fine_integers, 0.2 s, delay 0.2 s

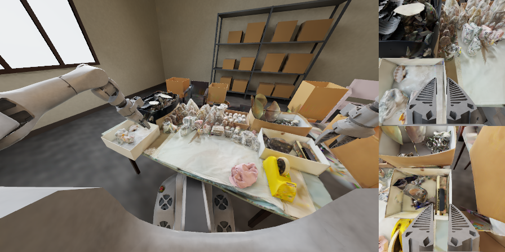R 164 -685 180, 23 -10 -97, -41 -91 0, 48. L 365 327 152, 40 -17 -90, -43 -90 -2, 32. Base. Camera -234 23 587, 81 0 -58, 0 -100 -1
16401,-68481,17970,29997,-6368,3766,4830,36466,32655,15158,29139,-6580,6702,3223,0,0,0

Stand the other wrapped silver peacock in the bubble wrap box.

16390,-68508,17966,29994,-6371,3767,5004,37211,30807,14770,29092,-6474,6617,3348,0,0,1
